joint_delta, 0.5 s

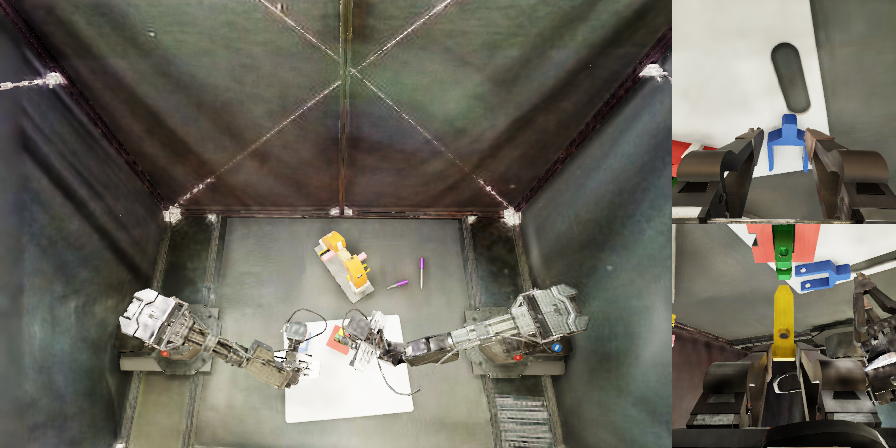R joints 13 0 29 -64 33 87, -6 -2 166, 34 71 -62, -90 43 0, 18. L joints -21 8 26 21 60 -113, -62 127 56, 31 -7 -95, 16 99 -1, 35. Camera -210 14 1247, 44 1 -90, 1 -100 0

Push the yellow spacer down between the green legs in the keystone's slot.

R500500500500500500488 L504503504504504501501
